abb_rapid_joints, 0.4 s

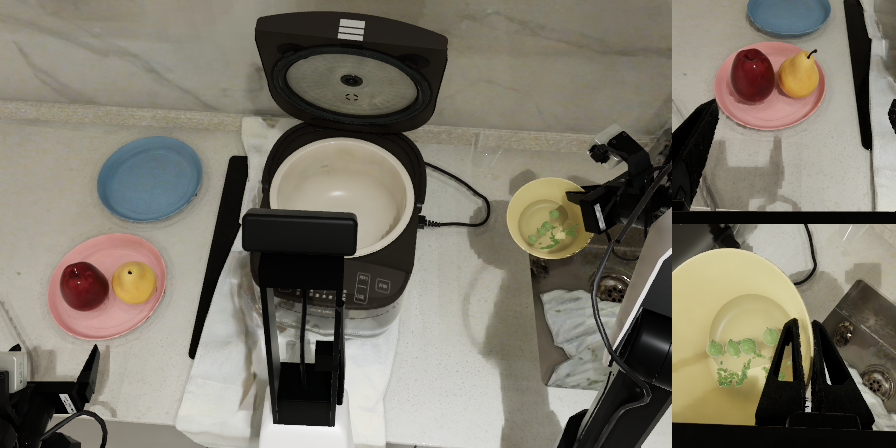R joints -28 86 -74 32 46 -46, 374 -369 274, 58 40 -71, 57 -82 0, 6. L joints 1 0 0 1 1 -2, 137 339 214, 94 3 -33, 4 -100 2, 101. Camera -104 -43 978, 51 2 -86, 4 -100 0
T_ROB_R: MoveAbsJ [-27.7,85.9,-73.8,32.0,46.2,-46.4], vmax, fine, tool0;
T_ROB_R: g_MoveTo 6.0;
T_ROB_L: MoveAbsJ [1.3,-0.1,-0.1,1.1,1.4,-1.5], vmax, fine, tool0;
T_ROB_L: g_MoveTo 101.0;

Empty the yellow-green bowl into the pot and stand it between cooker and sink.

T_ROB_R: MoveAbsJ [-27.1,85.2,-73.7,31.7,46.2,-46.1], vmax, fine, tool0;
T_ROB_R: g_MoveTo 0.0;
